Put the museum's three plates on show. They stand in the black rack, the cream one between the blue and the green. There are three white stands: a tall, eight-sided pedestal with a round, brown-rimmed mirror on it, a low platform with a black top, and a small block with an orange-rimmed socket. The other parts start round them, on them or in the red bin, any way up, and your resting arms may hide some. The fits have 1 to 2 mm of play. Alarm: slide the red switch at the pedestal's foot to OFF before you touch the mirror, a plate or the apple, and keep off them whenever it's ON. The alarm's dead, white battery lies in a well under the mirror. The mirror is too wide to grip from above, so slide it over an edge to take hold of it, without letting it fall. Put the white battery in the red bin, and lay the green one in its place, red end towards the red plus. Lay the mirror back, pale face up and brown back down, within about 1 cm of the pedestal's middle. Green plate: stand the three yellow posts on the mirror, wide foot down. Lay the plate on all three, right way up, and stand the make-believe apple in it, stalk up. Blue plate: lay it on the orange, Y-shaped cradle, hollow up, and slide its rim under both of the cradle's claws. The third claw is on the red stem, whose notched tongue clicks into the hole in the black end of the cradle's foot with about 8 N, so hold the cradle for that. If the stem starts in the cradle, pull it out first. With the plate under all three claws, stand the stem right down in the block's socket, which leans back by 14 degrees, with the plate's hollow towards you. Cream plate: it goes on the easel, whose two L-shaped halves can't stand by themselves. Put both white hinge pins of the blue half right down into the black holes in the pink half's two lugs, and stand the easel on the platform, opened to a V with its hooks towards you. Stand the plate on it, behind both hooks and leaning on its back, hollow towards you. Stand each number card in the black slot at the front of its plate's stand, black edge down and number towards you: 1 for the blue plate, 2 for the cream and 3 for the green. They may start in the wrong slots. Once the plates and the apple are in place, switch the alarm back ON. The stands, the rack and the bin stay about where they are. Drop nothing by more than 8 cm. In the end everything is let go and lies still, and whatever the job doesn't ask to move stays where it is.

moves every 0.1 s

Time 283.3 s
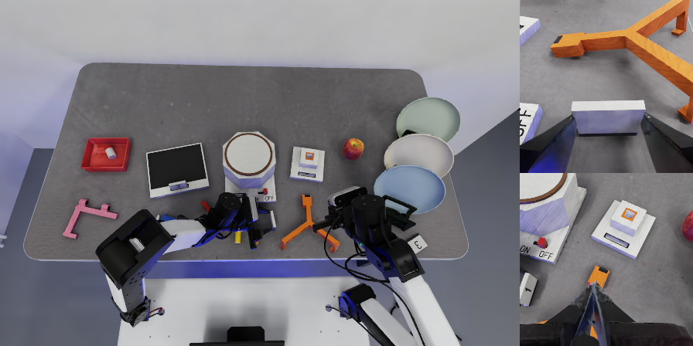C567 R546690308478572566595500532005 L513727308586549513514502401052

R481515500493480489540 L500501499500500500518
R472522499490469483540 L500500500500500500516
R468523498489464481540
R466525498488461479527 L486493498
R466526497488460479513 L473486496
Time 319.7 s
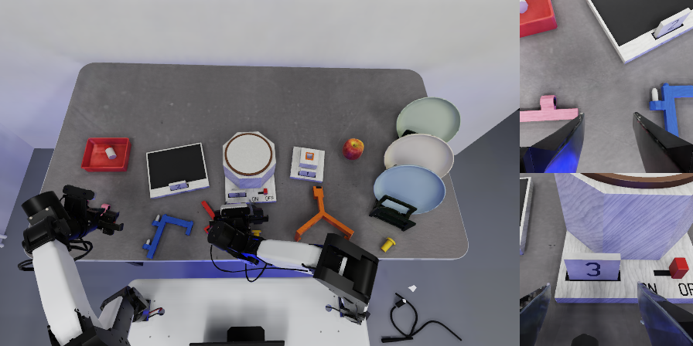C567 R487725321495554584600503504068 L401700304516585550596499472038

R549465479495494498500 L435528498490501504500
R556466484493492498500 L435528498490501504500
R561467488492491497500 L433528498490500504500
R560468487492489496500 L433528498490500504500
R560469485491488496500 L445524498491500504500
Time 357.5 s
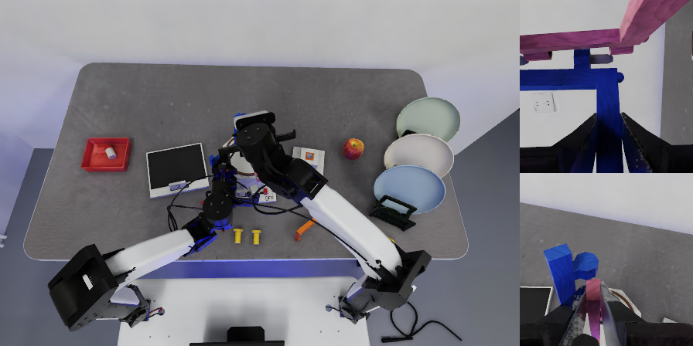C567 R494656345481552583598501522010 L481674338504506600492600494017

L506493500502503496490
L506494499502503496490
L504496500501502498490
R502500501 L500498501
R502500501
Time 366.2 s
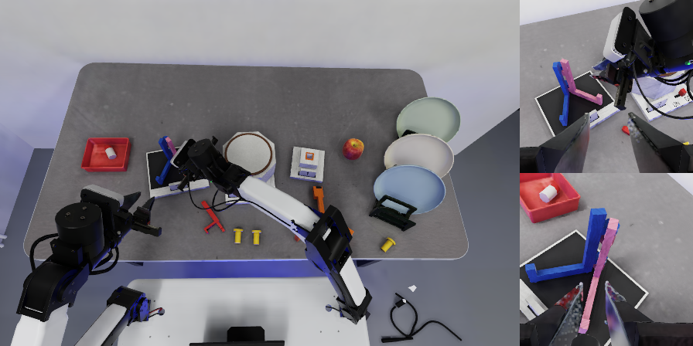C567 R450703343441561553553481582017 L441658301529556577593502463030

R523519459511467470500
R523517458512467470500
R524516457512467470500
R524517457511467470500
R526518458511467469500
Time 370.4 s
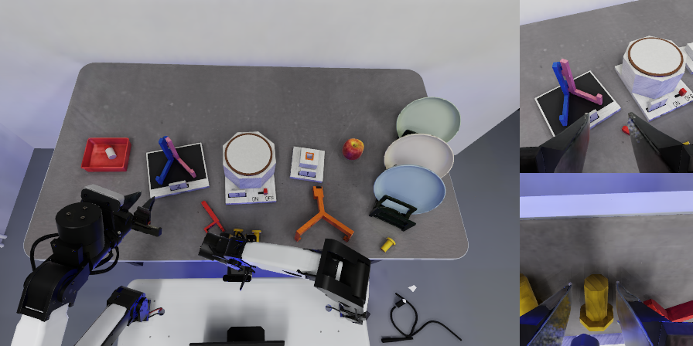C567 R493734301498590543400495506028 L441658301530556577593502463030

R500500500500500500465
R500500500500500500479
R501500500500500499484
R501500500500500499484
R501500500500500500484
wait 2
R500488500
R501477500
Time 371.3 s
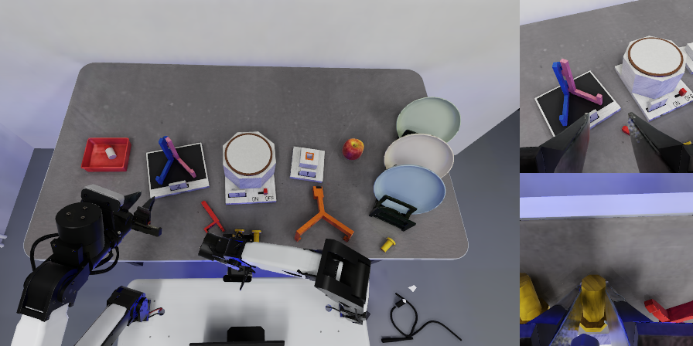C567 R494732301499591542400496506017 L441658301530556577593502463030

R500469500
R499467500
R499480500
R500491500
R499497500
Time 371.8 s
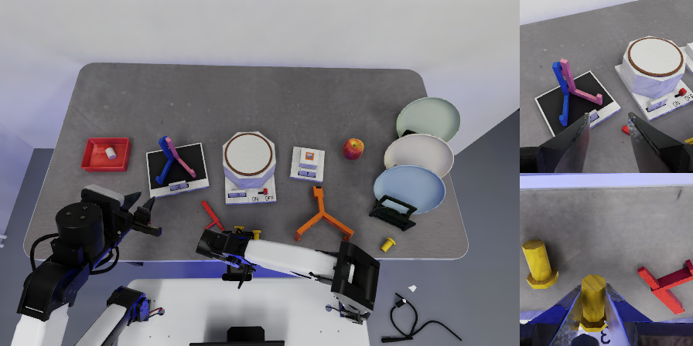C567 R494723301499591542400496505017 L441658301530556577593502463030

R498497501
R498497501
R498497501
R498497501
R498498501
R498498501
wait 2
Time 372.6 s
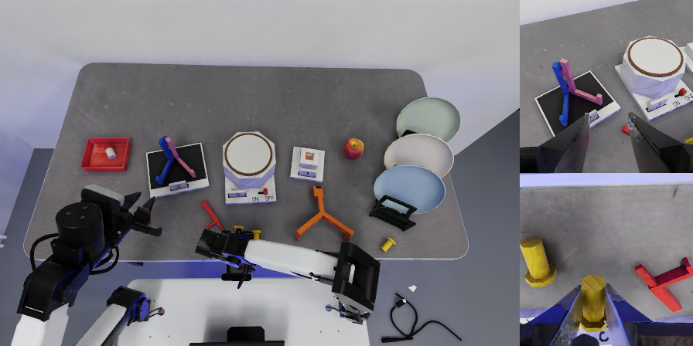C567 R493723301498591542400495505017 L441658301530556577593502463030

hold
hold
R500485493500501500519
R500469485500501500519
R501461481499501499516
R504464481
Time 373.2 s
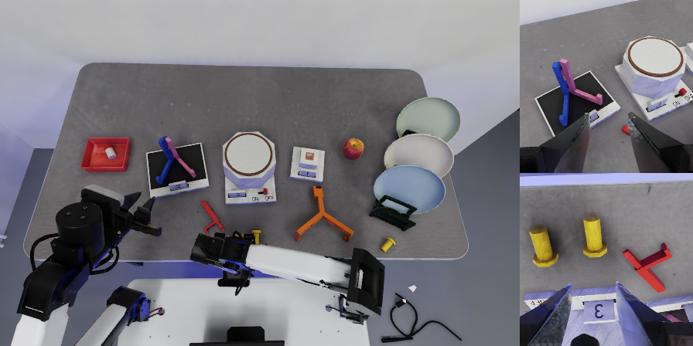C567 R492711296497590543400494506034 L441658301530556577593502463030

R505481489
R505494495
R504502499
R502502500
R502502500
R502502500
R502502500
R501502500
hold
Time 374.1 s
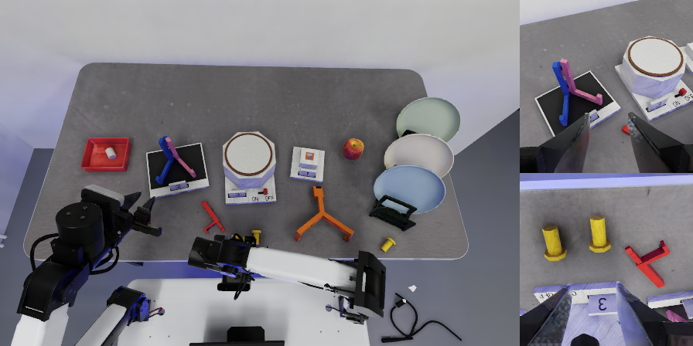C567 R493708294498591542400495506034 L441658301530556577593502463030

hold
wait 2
R500516497500497500500
R499532494500494500500
R496537494501493501500
R492534494501493502500
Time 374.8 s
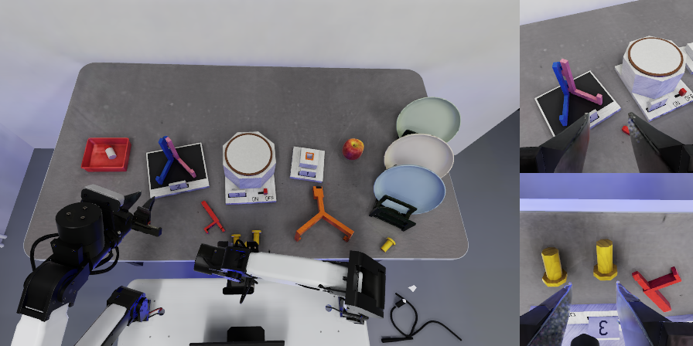C567 R494719293498591542400497501034 L441658301530556577593502463030

R493520496501495502500
R495507499501497502500
R496499500
R497498500
R498498500
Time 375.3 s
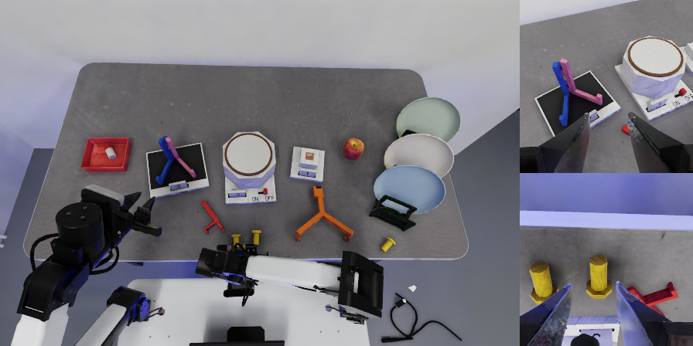C567 R493723292496590542400496498034 L441658301530556577593502463030

R498498500
R498499500
R499499500
hold
hold
R499513505
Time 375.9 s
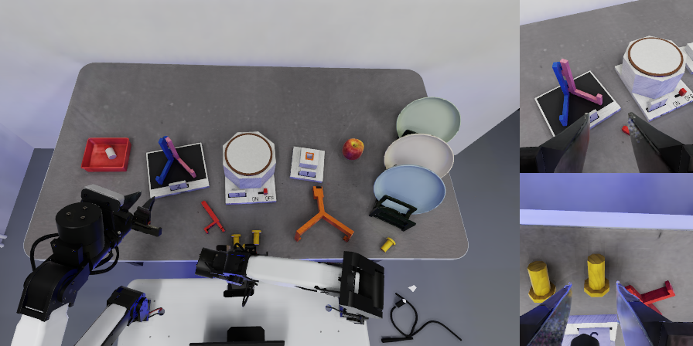C567 R492723292494590543400495497034 L441658301530556577593502463030

R498525511
R498531514
R498529514
R498517508
R498507503
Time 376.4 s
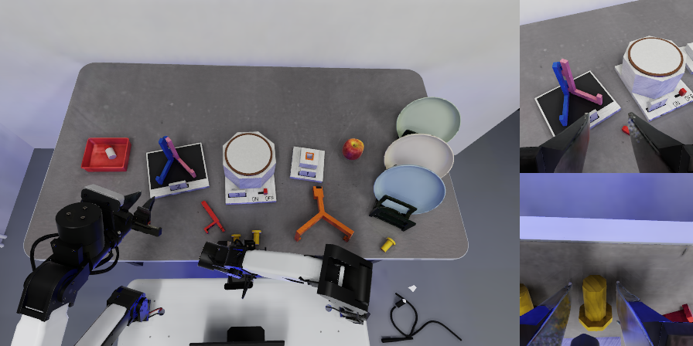C567 R491733297495590543400495498034 L441658301530556577593502463030

R499502500
R500502499
R500502499
R500502499
R500502499
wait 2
R500501500500499500465
R500501500500499500465
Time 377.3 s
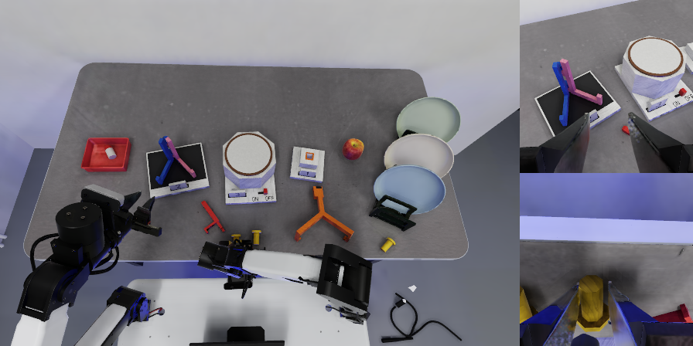C567 R491734297494590543400495497019 L441658301530556577593502463030

R501501500500499499478
R501501500500500499483
R502501500500500499483
R502500500500500499483
R501500500
hold
R502489499
R502477499
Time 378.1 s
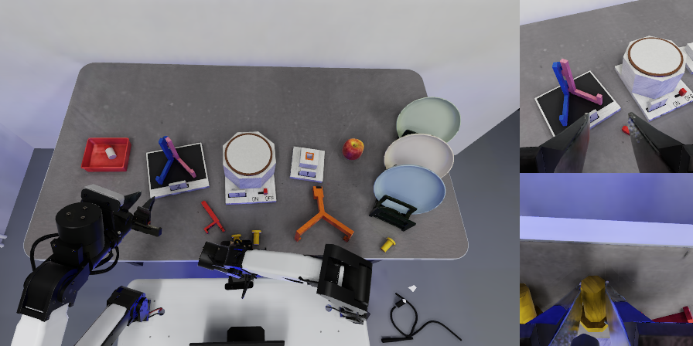C567 R492733297496590543400497497017 L441658301530556577593502463030

R499468500
R495465502501500503490
R497478501
R498489501
R497494501
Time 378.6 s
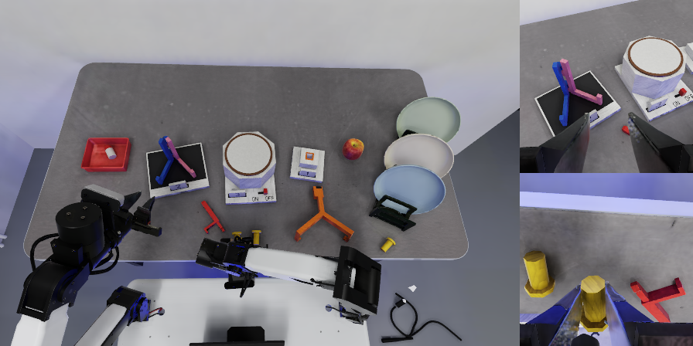C567 R493724297496591542400498497017 L441658301530556577593502463030

R495494501
R495495501
R495495501
R495495501
R496496501
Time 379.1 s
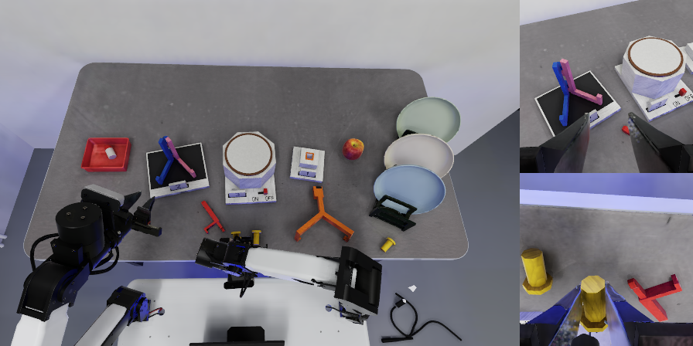C567 R492723297495590543400496497017 L441658301530556577593502463030

R498498501
hold
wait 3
R501490511498508509490
R500480523495517518490
R500470535493525527490
